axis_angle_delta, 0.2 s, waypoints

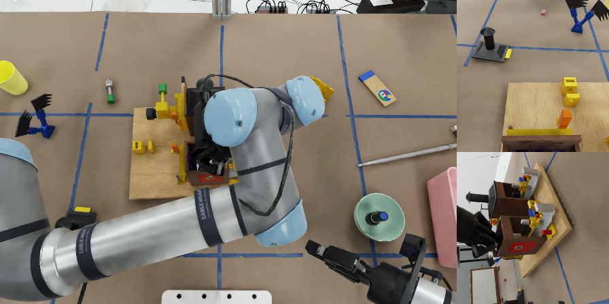R 208 -195 175, 47 77 -43, -22 -36 -90, 27. L 412 52 153, -3 63 -78, 100 6 0, 14. Camera 187 -18 796, 35 -1 -94, 0 -100 1

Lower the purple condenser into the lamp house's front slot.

right position: -0.1 0.0 0.1; rotation: -0.03 0.94 -0.33 0.2; gripper: 2.7
left position: 0.0 0.0 -0.2; gripper: 0.0
